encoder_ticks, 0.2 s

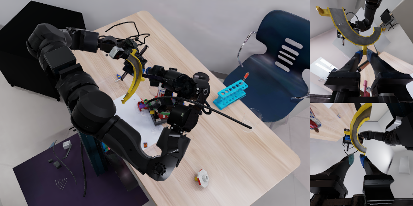R joints 57 66 -34 104 -44 -20 84, 221 -90 431, -11 89 -44, -83 16 54, 15. L joints -41 -37 59 79 14 -26 -75, 222 -19 342, -32 -92 23, -68 5 -73, 10. Camera -98 -572 1094, 33 47 -82, 83 -56 1
2697,2800,1661,3234,1544,1816,3001,15,1587,1628,2723,2948,2209,1747,1195,10

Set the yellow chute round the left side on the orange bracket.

2788,2778,1632,3257,1499,1809,3025,15,1575,1633,2724,2955,2215,1745,1196,0
